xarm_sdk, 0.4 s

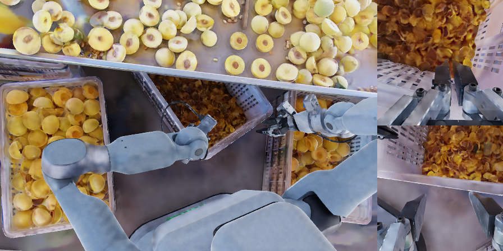R 227 -363 318, 22 50 -84, 39 -83 -39, 52. L 298 -156 242, 15 -34 -93, -88 -48 3, 6. Camera 210 131 1455, 10 -20 -97, -36 -92 16
right.set_servo_cartesian([226.7, -363.1, 318.4, -154.9, -22.2, 15.0])
right.set_gripper_position(436)
left.set_servo_cartesian([298.3, -156.2, 242.2, 178.0, -21.7, -60.4])
left.set_gripper_position(51)

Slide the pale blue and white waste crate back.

right.set_servo_cartesian([227.0, -363.2, 318.5, -154.9, -22.2, 15.0])
right.set_gripper_position(437)
left.set_servo_cartesian([283.2, -152.9, 236.3, 177.0, -14.8, -42.0])
left.set_gripper_position(45)
